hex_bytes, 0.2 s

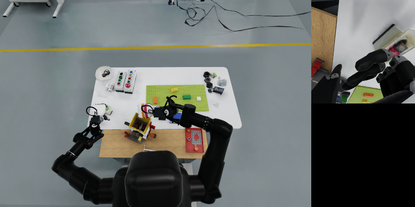R -51 917 387, 11 99 1, -99 11 -5, 31, tips -71 110 181, -80 170 201, -69 120 145, -87 120 134, -108 124 126. L -351 1088 463, 33 94 11, -33 0 94, 91, tips -2 116 175, -4 226 176, 17 143 132, 32 153 122, 53 161 116. Camera 1193, 0 89 45, 100 0 0

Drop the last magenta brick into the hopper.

93F91F80F83F8237AFD468008008008008008008008008008008008008008008007FE8047FB800800800001800800800800800800800800800800800800800800800
